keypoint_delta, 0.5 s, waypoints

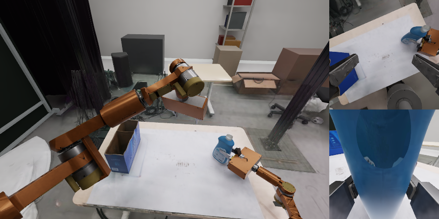R 331 638 493, -61 14 78, 79 1 61, 43. L 96 390 468, 21 91 37, 87 -1 -48, 84. Base. Camera 726, 0 60 80, 100 -1 0

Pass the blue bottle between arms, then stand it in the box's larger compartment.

R497481501534501525467501472 L500500500500500500500500500 B500500500
